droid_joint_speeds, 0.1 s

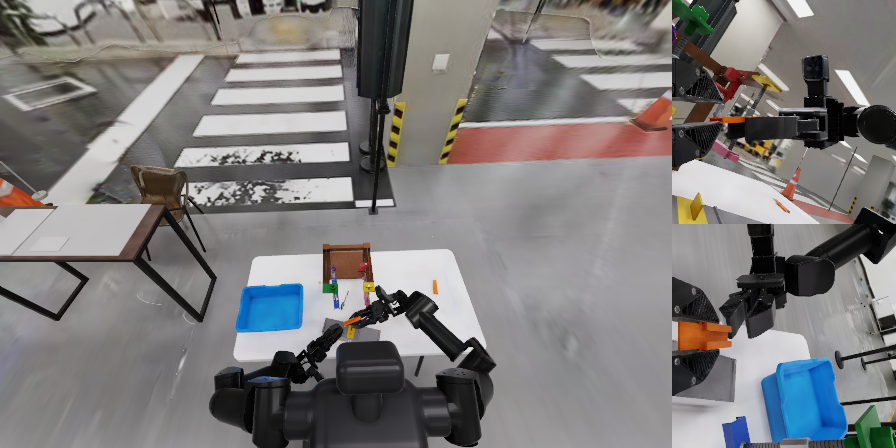R joints -28 -36 44 -92 -27 22 65, 374 -2 166, -18 89 -42, 96 7 -28, 22. L joints -21 49 -79 -83 -37 -20 57, 352 63 159, 63 -74 23, -21 -45 -87, 17. Camera -84 47 1376, 65 1 -76, -2 -100 -3

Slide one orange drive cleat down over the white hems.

[-0.05, -0.03, 0.03, -0.07, 0.04, -0.02, 0.09, 1.00, 0.09, 0.42, 0.03, -0.36, 0.07, -0.02, 0.08, 0.83]
